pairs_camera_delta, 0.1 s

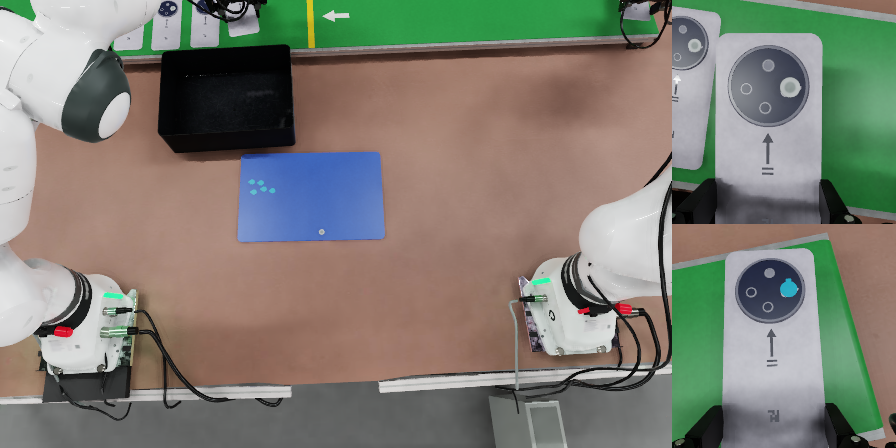R 768 -551 1152, 4 -3 100, 99 13 -3, 74. L -232 -512 1106, -2 18 98, 98 -19 5, 73. Camera 1029, 0 -31 -95

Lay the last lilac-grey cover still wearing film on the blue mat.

R: position x=+1 y=+0 z=+2 rotation rx=-0.1 ry=+0.0 rz=+0.0 grip=-13 | L: position x=-12 y=-22 z=+30 rotation rx=+0.4 ry=+1.4 rz=+6.3 grip=-13
